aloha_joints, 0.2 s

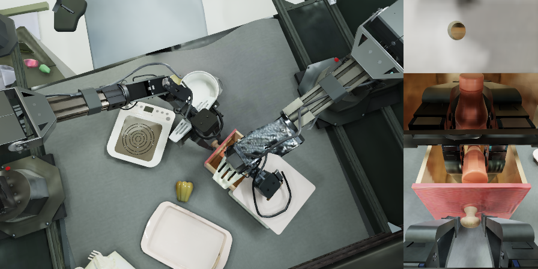R joints 13 32 1 -61 57 111, 36 66 59, 66 39 -64, 49 -87 -1, 25. L joints 16 15 19 0 55 -104, 100 96 38, -1 -1 -100, 49 -87 0, 8. Camera 150 -3 756, -21 6 -98, 33 95 -1
[0.284, 0.265, 0.329, 0.003, 0.968, -1.816, 0.13, 0.221, 0.561, 0.016, -1.072, 0.987, 1.935, 0.40]

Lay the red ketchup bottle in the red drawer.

[0.290, 0.263, 0.344, 0.005, 0.950, -1.808, 0.00, 0.221, 0.561, 0.016, -1.072, 0.987, 1.935, 0.00]
